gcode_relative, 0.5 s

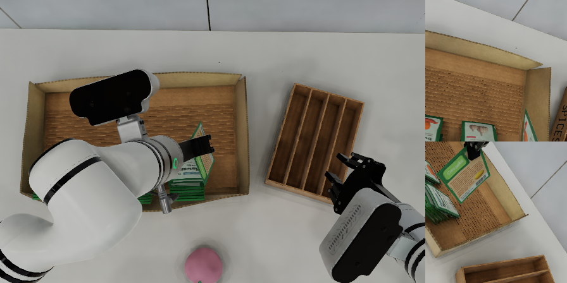R 407 -166 208, 58 25 -78, 77 -47 43, 28. L 442 49 199, 30 -22 -93, 19 -94 28, 2. Camera 306 -3 863, 21 3 -98, 2 -100 -3

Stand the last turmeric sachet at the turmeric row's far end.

T1 G91 G1 X-1.7 Y-23.8 Z-6.4 A-0.2 B0.2 C0.0 S27.6
T2 G91 G1 X-13.6 Y50.3 Z-2.8 A31.4 B3.5 C-41.3 S0.0
